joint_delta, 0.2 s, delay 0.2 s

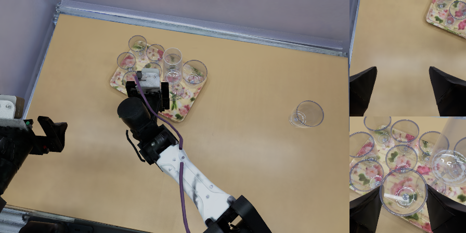R joints 50 132 99 9 40 15, 475 98 109, 94 12 -33, 12 -99 1, 62. L joints 3 51 47 -26 -1 0, 299 327 209, 85 8 -52, 9 -100 0, 82. Camera 234 -11 757, 24 4 -97, 16 -99 0

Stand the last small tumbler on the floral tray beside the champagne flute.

R498521468558497494482 L500500500500500500501
